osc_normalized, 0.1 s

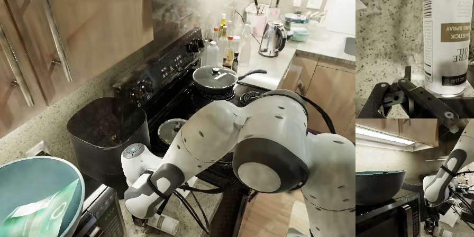R 522 116 19, -8 -2 -100, -27 96 1, 77. Camera 110 444 923, 49 -59 -64, -77 -64 0

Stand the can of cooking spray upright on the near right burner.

[0.000, 0.000, 0.000, 0.000, 0.000, 0.000, -0.73]
